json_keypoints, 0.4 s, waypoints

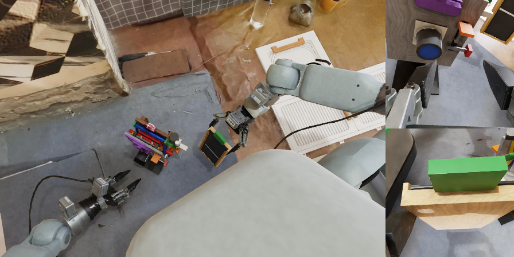R 253 -166 267, -13 80 -59, 99 17 1, 95. L 313 121 212, 19 -89 -41, -87 -35 35, 53. Camera 98 18 1202, 25 -15 -96, -52 -85 0
{"right": {"points": [268.1, -261.5, 337.6, 196.4, -175.2, 266.1, 309.8, -156.2, 267.7]}, "left": {"points": [289.7, 227.7, 262.0, 281.4, 108.2, 225.0, 344.7, 133.6, 199.9]}}

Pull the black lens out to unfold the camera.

{"right": {"points": [313.8, -252.5, 377.3, 248.5, -165.2, 305.3, 350.1, -147.4, 308.7]}, "left": {"points": [325.6, 215.9, 241.7, 326.0, 96.9, 202.1, 384.6, 129.0, 173.2]}}
